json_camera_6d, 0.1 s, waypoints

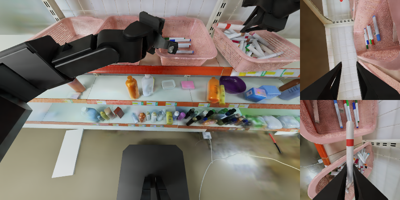R 348 -263 346, -6 -13 99, 21 -97 -11, 14. L 39 -264 343, 52 -70 49, -13 51 85, 37. Base. Camera 338, 0 -50 -87
{"right": {"position": [0.348, -0.263, 0.346], "rotation": [-0.976, -0.200, -0.089, 0.209, -0.971, -0.113], "gripper": 0.014}, "left": {"position": [0.039, -0.264, 0.343], "rotation": [0.843, 0.509, -0.175, -0.128, 0.506, 0.853], "gripper": 0.037}, "base": [0.000, 0.000, 0.000]}

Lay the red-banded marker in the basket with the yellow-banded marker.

{"right": {"position": [0.334, -0.264, 0.342], "rotation": [-0.965, -0.247, -0.090, 0.256, -0.960, -0.112], "gripper": 0.000}, "left": {"position": [0.041, -0.263, 0.340], "rotation": [0.846, 0.509, -0.158, -0.129, 0.483, 0.866], "gripper": 0.038}, "base": [0.000, 0.000, 0.000]}
